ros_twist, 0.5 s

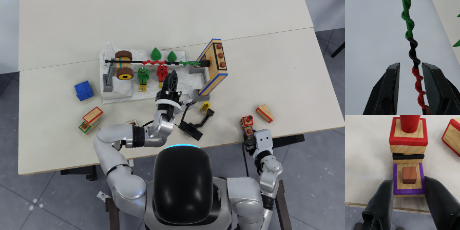R 210 -241 12, 84 21 -51, 23 -97 -1, 31. L 361 23 192, 98 -19 -1, 8 46 -88, 24. Camera -32 36 1013, 31 -1 -95, -4 -100 0

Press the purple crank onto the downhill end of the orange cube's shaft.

right_twist: {linear: {x: 0.030, y: 0.007, z: 0.083}, angular: {x: 0.25, y: 0.03, z: -0.03}}
right_gripper: {position: 0.017}
left_twist: {linear: {x: 0.000, y: 0.000, z: 0.000}, angular: {x: 0.00, y: 0.00, z: 0.00}}
left_gripper: {position: 0.025}
